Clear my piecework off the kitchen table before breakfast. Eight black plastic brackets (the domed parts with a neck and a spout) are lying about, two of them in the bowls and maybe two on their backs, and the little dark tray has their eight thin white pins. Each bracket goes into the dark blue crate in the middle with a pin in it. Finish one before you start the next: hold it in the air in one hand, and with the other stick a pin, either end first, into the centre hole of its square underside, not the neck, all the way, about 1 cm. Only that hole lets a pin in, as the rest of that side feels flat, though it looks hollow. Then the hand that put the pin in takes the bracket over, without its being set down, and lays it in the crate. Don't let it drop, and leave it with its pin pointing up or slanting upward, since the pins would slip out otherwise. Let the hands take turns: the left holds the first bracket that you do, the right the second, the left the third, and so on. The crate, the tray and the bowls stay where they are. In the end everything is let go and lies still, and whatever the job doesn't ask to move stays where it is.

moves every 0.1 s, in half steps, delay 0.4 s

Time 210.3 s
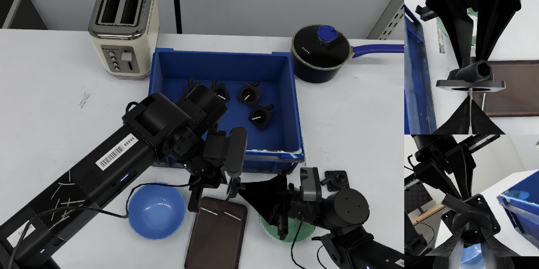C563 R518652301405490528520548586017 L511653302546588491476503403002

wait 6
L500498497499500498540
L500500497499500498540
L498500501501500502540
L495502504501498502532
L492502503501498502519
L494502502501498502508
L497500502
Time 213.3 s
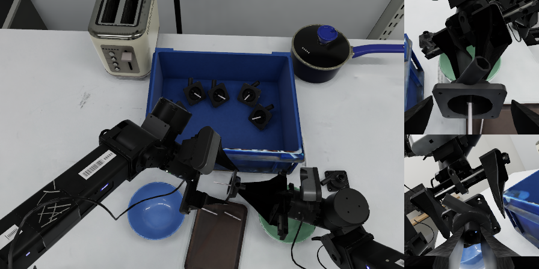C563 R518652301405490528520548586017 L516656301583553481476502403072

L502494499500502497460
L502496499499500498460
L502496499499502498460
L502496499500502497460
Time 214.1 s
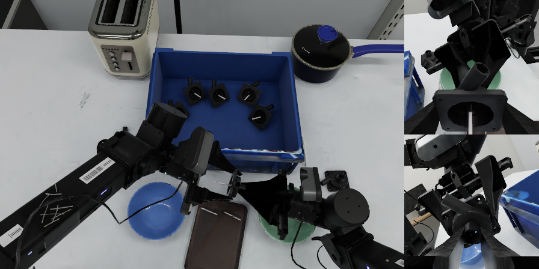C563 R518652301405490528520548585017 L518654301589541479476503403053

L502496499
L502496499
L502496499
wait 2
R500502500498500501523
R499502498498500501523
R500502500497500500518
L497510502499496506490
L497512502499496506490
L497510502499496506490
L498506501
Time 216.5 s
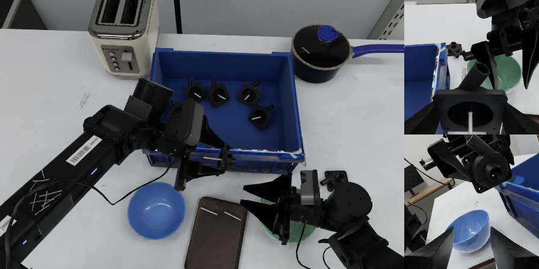C563 R519656299404505526526544586039 L512649314587548490489500401054

R476530498506498471500 L512514566495476514490
R483532498506498471492 L512516566494476515490
R486538498506498471492 L516514571495476516490
R488534497505496474495 L514514565495478516490
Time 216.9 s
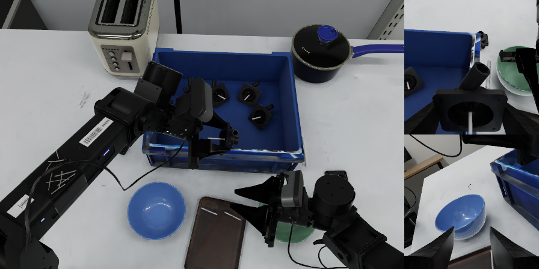C563 R514661298405522524531537588036 L514651327583556502504497400054

R496534495504496472492 L512528559492476516490
R505536494506496471493 L511538562493474518490
R508534494505496474500 L511540554495476516490
R506534495504496472492 L511550544495476516490
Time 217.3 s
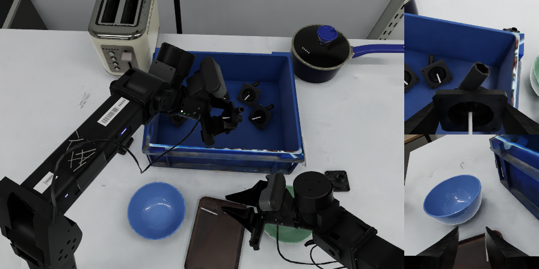C563 R510667297410538523535529589028 L516653340576564512519496402054

R506532498506496471492 L512562539495474516490
R506528498505496474500 L511562534495476514490
R504528499504496472500 L511564532498476514490
R500524500504496472500 L510562530498476514490
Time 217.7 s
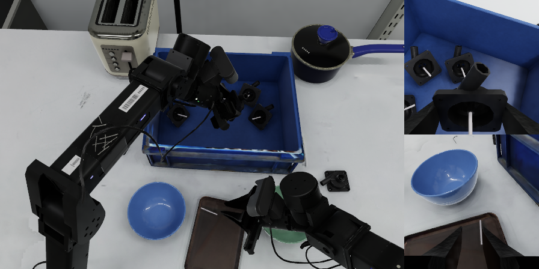C563 R510674296418553522537521590020 L518659351566572520534495406054

R500522500505496474500 L509560526498476514490
R500520500504496475500 L507554520498478514490
R501516502505498476500 L506544518500478510490
R501512502504498479500 L505536514500480510490
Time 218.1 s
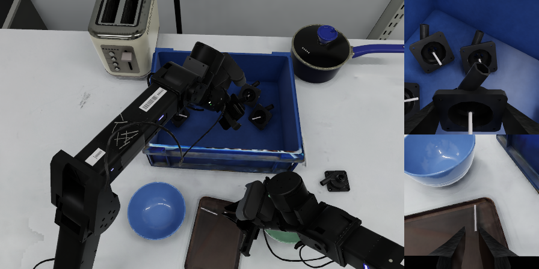C563 R511679295428566521538512592014 L519671355555579526548496412054

R500510500502498483500 L504530512499484508490
R500506500502498489500 L503524510500488507490
R500504500501498492500 L500522507501492504490
R498504501501498494500 L500520507500494503490
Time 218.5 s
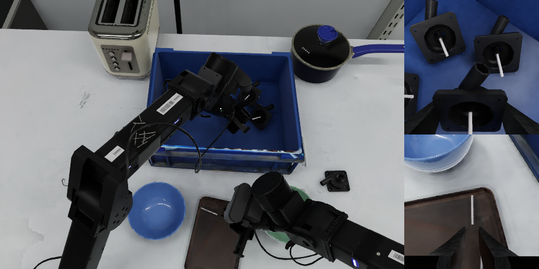C563 R510683295439576522538504592014 L520681358544584531559499419054

R497504502501498494500 L503522508500494503490
R497504502 L503522508501494504490
R496504501501498494500 L505520506
L502512506
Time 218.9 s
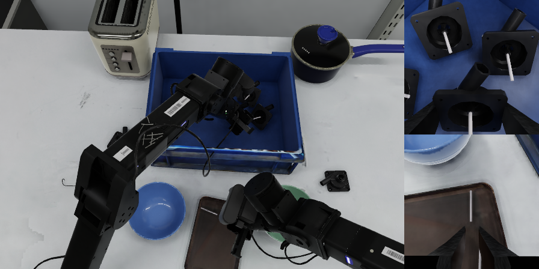C563 R510684295444580522538501593014 L520684358539586533564501423054

L502508506
L501508504
L501506504
L501506504
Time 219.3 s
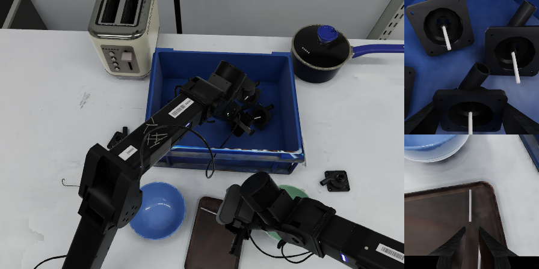C563 R510685295446581522537500593014 L520687359536587534566502425054

L500504507
L501504504
L500504503
hold
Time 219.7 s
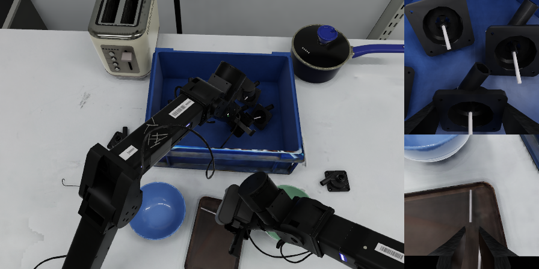C563 R510685295447582522537499593014 L520688359536587534566502425054

hold
hold
hold
L500500500498500501514
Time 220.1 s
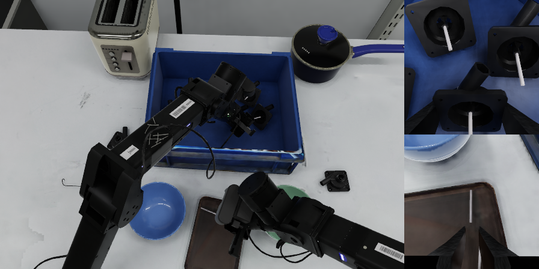C563 R510685295447582522537499593014 L520688359536587535566502425054

L500500500500500500512
L499500498498500501510
hold
hold
